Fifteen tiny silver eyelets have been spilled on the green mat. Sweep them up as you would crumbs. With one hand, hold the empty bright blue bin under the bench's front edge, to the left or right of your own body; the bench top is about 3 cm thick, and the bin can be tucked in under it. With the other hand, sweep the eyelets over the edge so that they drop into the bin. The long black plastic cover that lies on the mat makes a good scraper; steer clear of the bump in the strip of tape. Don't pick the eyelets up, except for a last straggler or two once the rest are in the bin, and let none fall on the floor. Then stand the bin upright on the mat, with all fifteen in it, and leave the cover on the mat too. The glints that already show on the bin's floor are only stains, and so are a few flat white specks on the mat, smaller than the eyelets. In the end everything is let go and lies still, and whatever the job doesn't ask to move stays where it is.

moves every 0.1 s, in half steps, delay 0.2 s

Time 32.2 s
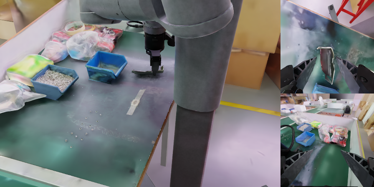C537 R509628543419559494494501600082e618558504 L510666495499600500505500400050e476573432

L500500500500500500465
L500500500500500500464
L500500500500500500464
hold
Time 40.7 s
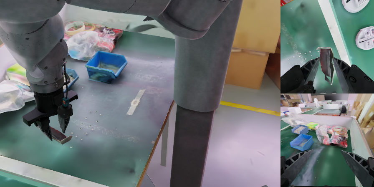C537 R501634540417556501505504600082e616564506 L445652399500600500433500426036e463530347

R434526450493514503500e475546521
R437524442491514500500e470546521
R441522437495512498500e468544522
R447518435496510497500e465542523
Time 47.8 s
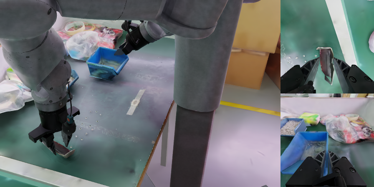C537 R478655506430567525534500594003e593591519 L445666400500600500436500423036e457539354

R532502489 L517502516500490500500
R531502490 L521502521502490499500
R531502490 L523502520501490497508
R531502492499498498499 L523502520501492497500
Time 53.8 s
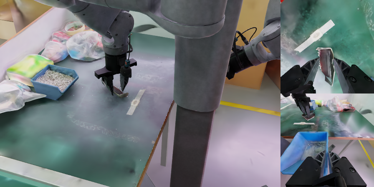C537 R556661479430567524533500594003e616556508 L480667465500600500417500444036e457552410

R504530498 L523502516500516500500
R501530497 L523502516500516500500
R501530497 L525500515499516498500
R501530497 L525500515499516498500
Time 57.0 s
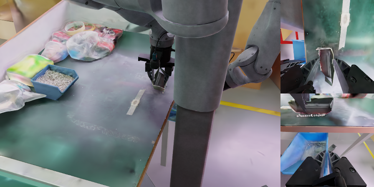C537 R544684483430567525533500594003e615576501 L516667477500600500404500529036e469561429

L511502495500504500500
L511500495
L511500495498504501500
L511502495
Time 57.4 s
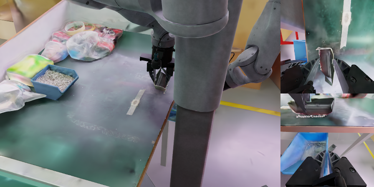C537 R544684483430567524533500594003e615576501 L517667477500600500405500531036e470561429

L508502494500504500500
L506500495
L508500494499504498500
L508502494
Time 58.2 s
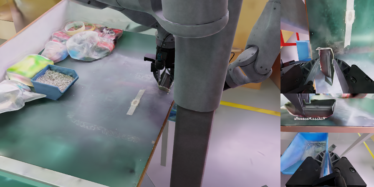C537 R544684483430567524533500594003e615576501 L521667476500600500406500535036e471562430

hold
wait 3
R502500504 L506500495
R503500507 L513500494
R504500509 L516500492
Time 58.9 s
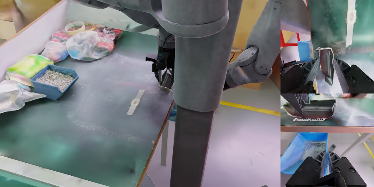C537 R544685483430567524533500594003e615576502 L521667476500600500406500535036e472562431

R504500509 L514500493
R503500505 L513500494
R502500504 L513500494e500516496
L513500494e499518494
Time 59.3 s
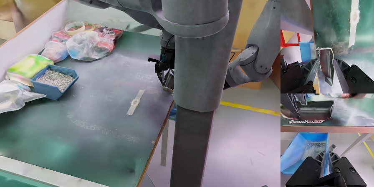C537 R545684484430567524533500594003e615576502 L524667475500600500406500535036e472562432

L514500496
L511500495
L511500495
L509500496
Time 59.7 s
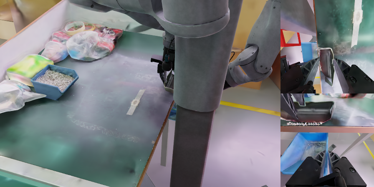C537 R545684484430567524533500594003e615575502 L525667474499600500406499535037e473564431

L507500497
L509500496e499516494
L511500495e498518492
L513500494
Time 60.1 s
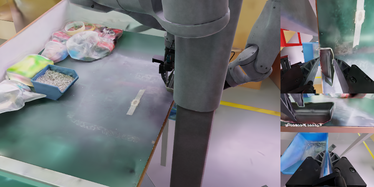C537 R545684484430567524533500594003e615575502 L527667474499600500406499535036e473565431

L509500496
L507500497
L510500498
L507500497
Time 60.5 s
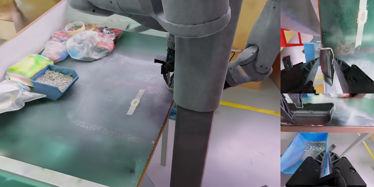C537 R545684484430567524533500594003e615575502 L528667473499600500406500535036e473567431

L504500498e497508495
hold
hold
hold
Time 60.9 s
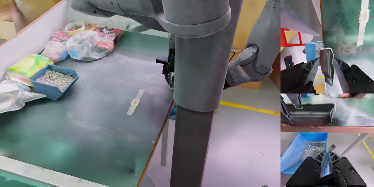C537 R545684484430567524533500594003e615575502 L530668473500600500406500535036e474568431

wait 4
R512500497 L490492502
R523500493 L480486505
R531502490 L475482508
R531502485 L472486507
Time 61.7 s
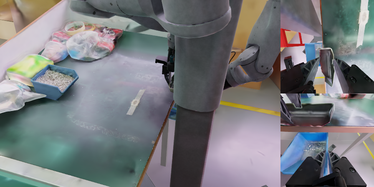C537 R546684484430567524533500594003e615575502 L529667473500600499406500535036e473568430

R530500488 L471492505
R530498488 L469494504
R528492489 L469494499
R526488490 L470496497e488472493
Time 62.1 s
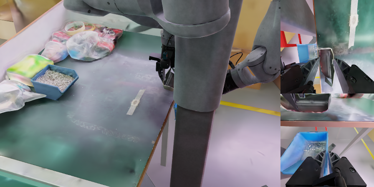C537 R551684482430567525533500594003e616574501 L523665473500600499406500535036e470565428

R524484491 L471496496e489466496
R517478494 L469498490
R510474498 L473498484
R506472499 L477500480
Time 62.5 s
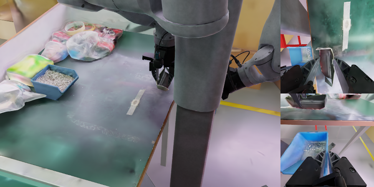C537 R556681481430567525533500594002e617571501 L518664472500600499406501535036e467561426

R504470500 L481500478e489470492
R502470499 L485500474e493466494
R500470500 L482498475
R501470502 L487498473
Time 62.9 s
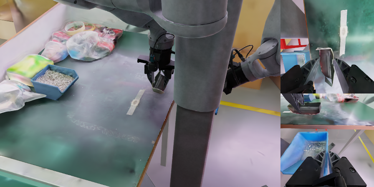C537 R558676481430567525533500594002e617566504 L515664468501600500406501535036e464559423

R501470502 L487498473
R501470502 L485500474e493476490
R501470502 L486500476e494474492
R501470502 L483498475
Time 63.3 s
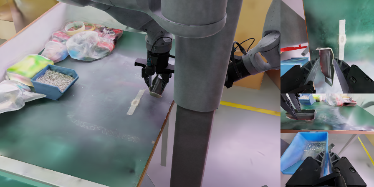C537 R558670482430567525533500594002e616562506 L512664462501600499406501535036e462555420

R500470500 L487500473
R500470500 L487500473
R501470502 L487500473
R501470502 L485498474e495478489
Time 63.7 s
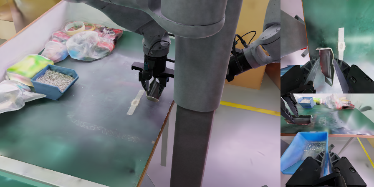C537 R558664482430567525533500594002e615557510 L510664457500600500406500535036e461552418

R496472502 L487500473e496476491
R493474503 L485500474
R491474504 L487502473
R484480508 L490508483
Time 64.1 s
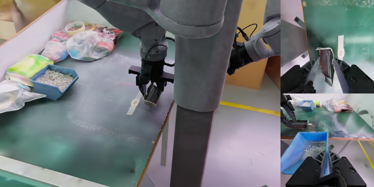C537 R557658483430567525533500594002e614553513 L508664452500600500406500535036e459550416

R477486509 L494514492
R474488510 L498516496
R474492510 L499510498
R474496510 L500506500
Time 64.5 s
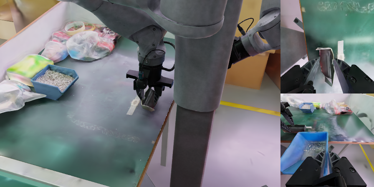C537 R554655485430567525533500594002e611551516 L506666448500600500407500535036e458550414

R472498511 L499506503
R469498510 L499504503502502499521
R468498511 L501502502502502499521e503492507
R469498510 L500500500500500500513e504492509
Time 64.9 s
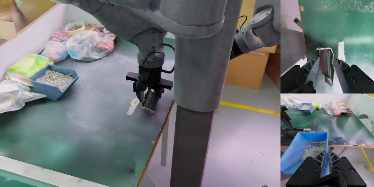C537 R549654487431568525533500594002e609551519 L506667448500600500407500536040e458551414

R469498510 L497488499
R469498510 L498476501
R469498510 L496470502
R469498508 L494470501
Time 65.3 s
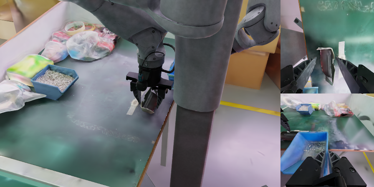C537 R544655490431568525533500594002e607552522 L507666448501600499407501536057e459549414

R467498509 L491470500
R468496511 L491470500
R469496510 L490470498
R469498508 L489470496
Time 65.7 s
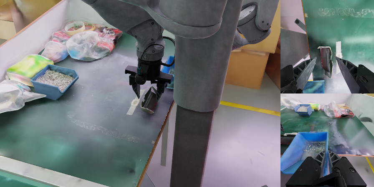C537 R539655492431568525533500594002e604553524 L506660448500600500407500536057e458544412

R469498508 L488472497e504460494
R468496511 L490476498e505462497
R468496511 L488480499
R469498508 L492482497
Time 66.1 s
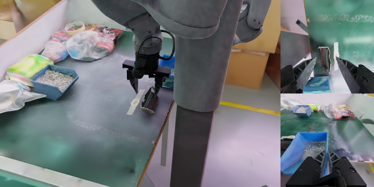C537 R533655495431568525533500594002e602554527 L504655447501600500407501536057e458539409

R469498508 L493488499
R469498510 L498494501
R469498510 Le507486510
R477510507 Le510486511
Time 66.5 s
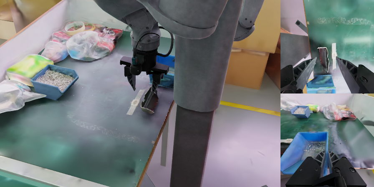C537 R528655497431568525533500594002e600556528 L502652446500600500407500536057e458535408

R482518504
R489520505
R493512503
R498510501
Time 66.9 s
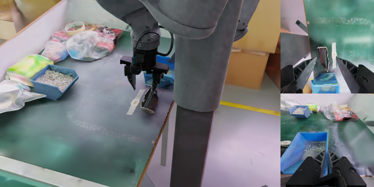C537 R524657498430567524533500595002e600558528 L502652447500600500407500536057e459533409

R502508499500498500529
R502504499500498500529
R501502497500500500520
hold
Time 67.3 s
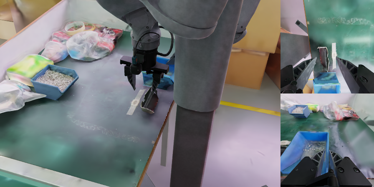C537 R523659499430567524532500595019e601560527 L502652446500600500407500536057e459533409

hold
hold
hold
R502492499501500502500
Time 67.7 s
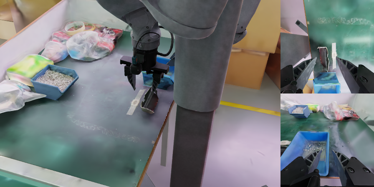C537 R523659498430567524532500595030e601560527 L502652446500600500407500536057e459533409

R504484498503500505500
R505482497501500506500
R506486499500500504500
R504486498502500504500 Le505492506
R504486498503500505500 Le506492508
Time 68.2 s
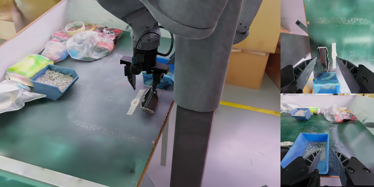C537 R524656498427564525532500595030e601558527 L502652446500600500407500536057e459533409

R504486498
R504490500501502502500
R502490499500500504500
R502490499
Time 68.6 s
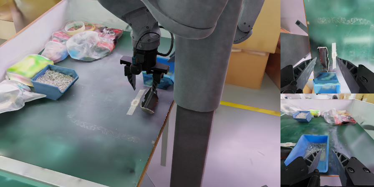C537 R525654498425562525532500595030e602557527 L502652446500600500407500536057e459532410

R503494501501500502500
R502492499e507498492
R502490499502502504500
R502490499
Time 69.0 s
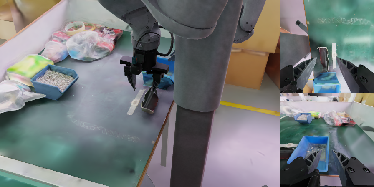C537 R525652498424560525532500595030e602556527 L502652446500600500407500536057e459532410

R502492499502502504500
R502490499
R504492500499500503500e497496504
R503492501499500503500
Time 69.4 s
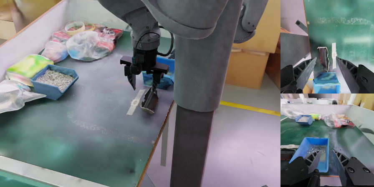C537 R525650498423558526532499595030e603555525 L502652446500600500407500536057e460532410

R502492499502500504500
R502494499
hold
hold
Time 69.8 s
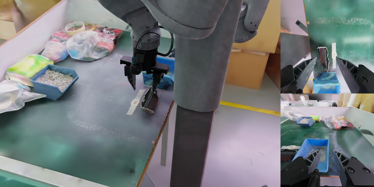C537 R526649497421556526532500595030e604555525 L502652446500600500407500536057e460532410

hold
hold
hold
hold
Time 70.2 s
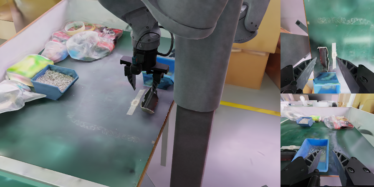C537 R526648497421556527532500595030e604555525 L502652446500600500407500536057e460532410

hold
hold
hold
hold
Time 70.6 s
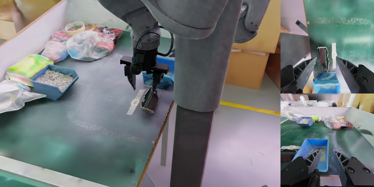C537 R526648497421556527532500595030e604555525 L502652446500600500407500536057e460532410

hold
hold
hold
hold
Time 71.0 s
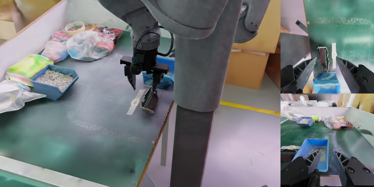C537 R526648497421556527532500595030e604555525 L502652446500600500407500536057e460532410

done
